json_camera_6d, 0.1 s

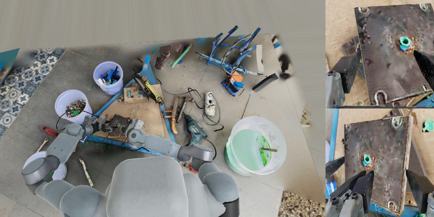R -254 135 1439, -40 -6 91, 79 47 38, 44. L -331 106 1462, 55 -9 83, 75 49 -44, 69. Camera 1443, -2 -37 -93
{"right": {"position": [-0.254, 0.135, 1.439], "rotation": [0.454, -0.879, 0.145, 0.794, 0.473, 0.382], "gripper": 0.044}, "left": {"position": [-0.331, 0.106, 1.462], "rotation": [0.367, -0.869, -0.333, 0.751, 0.488, -0.444], "gripper": 0.069}}

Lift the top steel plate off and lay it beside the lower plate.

{"right": {"position": [-0.273, 0.120, 1.420], "rotation": [0.442, -0.885, 0.150, 0.772, 0.460, 0.439], "gripper": 0.040}, "left": {"position": [-0.297, 0.113, 1.454], "rotation": [0.357, -0.870, -0.341, 0.725, 0.488, -0.486], "gripper": 0.065}}
